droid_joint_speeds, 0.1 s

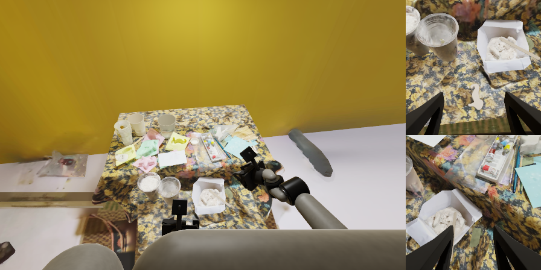R joints 13 28 -17 -105 0 23 -25, 503 -83 225, 58 54 -61, 67 -74 -1, 42. L joints 58 18 -10 -135 -7 25 6, 323 124 209, 76 -2 -65, -3 -100 -1, 63. Torso joints 360. Base. Camera 61 61 882, 70 0 -71, 0 -100 0

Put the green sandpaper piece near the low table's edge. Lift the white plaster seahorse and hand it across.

[-0.02, 0.01, -0.02, 0.00, 0.00, 0.00, 0.00, 0.54, 0.01, 0.00, 0.00, 0.00, -0.03, 0.00, 0.00, 0.29, -0.013, 0.000, 0.000, 0.00]
